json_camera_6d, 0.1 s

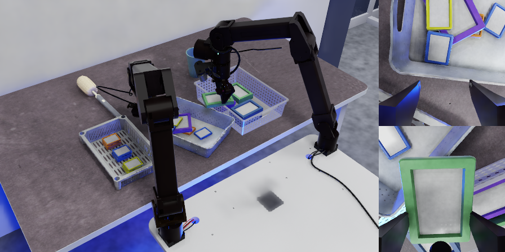R 113 -105 1462, 4 76 64, -17 -63 76, 66. L -97 -10 1365, 25 57 78, 91 14 -39, 57. Camera 955, 0 -77 -64
{"right": {"position": [0.113, -0.105, 1.462], "rotation": [-0.985, 0.140, -0.099, -0.166, -0.629, 0.760], "gripper": 0.066}, "left": {"position": [-0.097, -0.010, 1.365], "rotation": [0.333, -0.808, 0.486, 0.910, 0.141, -0.389], "gripper": 0.057}}

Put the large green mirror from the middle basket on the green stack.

{"right": {"position": [0.130, -0.125, 1.485], "rotation": [-0.988, -0.061, 0.143, 0.148, -0.649, 0.746], "gripper": 0.060}, "left": {"position": [-0.079, -0.029, 1.382], "rotation": [0.468, -0.809, 0.355, 0.829, 0.264, -0.492], "gripper": 0.057}}
